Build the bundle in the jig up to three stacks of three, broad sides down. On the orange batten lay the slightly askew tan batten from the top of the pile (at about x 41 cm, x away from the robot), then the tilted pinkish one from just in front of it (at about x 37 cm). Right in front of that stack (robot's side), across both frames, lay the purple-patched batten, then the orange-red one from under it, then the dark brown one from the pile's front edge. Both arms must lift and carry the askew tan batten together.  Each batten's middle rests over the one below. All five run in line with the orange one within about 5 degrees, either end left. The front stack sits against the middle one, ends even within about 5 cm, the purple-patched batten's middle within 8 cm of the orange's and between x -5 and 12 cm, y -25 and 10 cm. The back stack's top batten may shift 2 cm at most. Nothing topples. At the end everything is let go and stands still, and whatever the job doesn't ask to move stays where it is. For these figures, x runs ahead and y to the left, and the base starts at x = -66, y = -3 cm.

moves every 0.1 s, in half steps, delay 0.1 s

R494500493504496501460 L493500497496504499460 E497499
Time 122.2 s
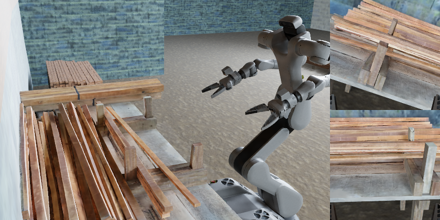C520 R565662782414540468465502594119e722616820 L610660661413538468455469584119e757616732 E500530

R487500484507494503460 L483500493491508496460
R471498469516488504460 L466500489484514492460e502552413
R461498457521484506471 L453500482478520489470e494568384
R452490447524480509480 L439494485474526490480
R451490444524478509500 L436494482472526489500
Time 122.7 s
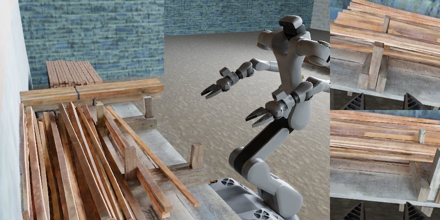C520 R560664776417542465457490590046e713626825 L604660658413540472463482591046e755626717 E500530

R449488444524478509500 L438496478470526488500
R447488443524478509500 L439496476470526488500
R446490445526478510500 L439496474471526486500
R446490447526478510500 L440496472469526486500
R446490447526478510500 L440494472468526488500
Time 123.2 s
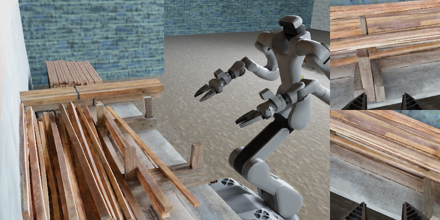C520 R549663762421546459442469575044e685644835 L589661653412545482485508598044e743637687 E500530

R445490448526480510500 L443496471468526488500
R444488450528480511500 L443496469469524486500
R443486454527480513500 L443498471471524486500
R441484458526480510500 L443494469472524485500
R444488457526482504500 L445494470472524483500
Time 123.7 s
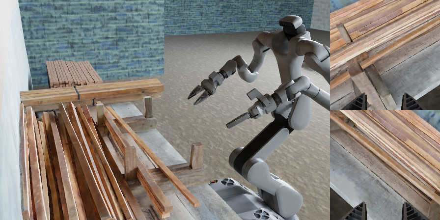C520 R538663748427551455432450553044e650650839 L575661648415552490509533594044e728632657 E500530

R444486457528482500500 L447492466474522479500
R441480460529482498500 L448492467477522476500
R439478463529484496500 L447486464477522476500
R445480459530488495500e399492401 L447482460477520476500e402382427
R453490445534484490500e377464409 L446478457477520476500e399382441
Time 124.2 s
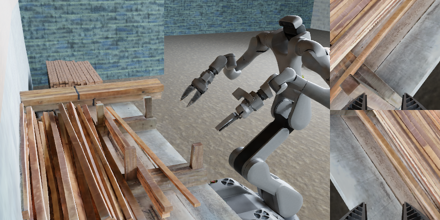C520 R527663738436562456424442529044e619644833 L563664644427568498538544581044e706613635 E500530

R445486438537480489500e352430423 L442466450476518480500
R432468443534480494500e352406438 L432452448474520483500
R422454457528484500500 L428448455477520482500
R436466456527482498500 L424444457479520483500
R444474452527482496500 L421444465478522485500
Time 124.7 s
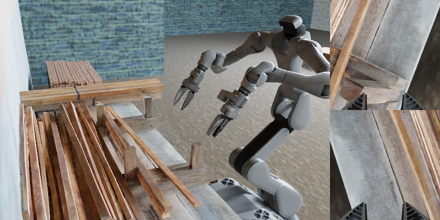C520 R518665726450580467416446498044e592630817 L554667637447585496564543563044e680592627 E500530

R441470453525482497500 L427458473479522483500
R444468452525482497500 L431464477481522482500
R452476451526482495500e452406425 L436470482482522480500
R452472451524484494500 L440476483482522480500e404434537
R459470462515488500500 L452478490488518487500e429438534
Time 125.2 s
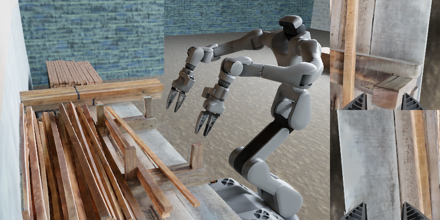C520 R507664715461590481414456472044e578609802 L541665630465593490583536542044e655582631 E500530

R477482472511490500500 L459466490491510494500
R493494484507496498500e492466477 L477482498494506498500
R498494493e494476493 L490492503
R493488497 L498496499
R497496501
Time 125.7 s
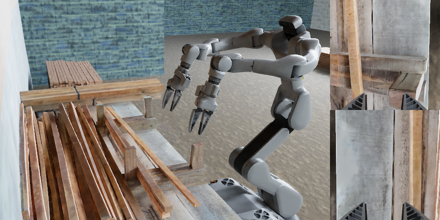C520 R502661711462591485416459465044e575600792 L535661629468594487587534535044e646574636 E500530

hold
B505500499
B510500499
B515499500
B519499500
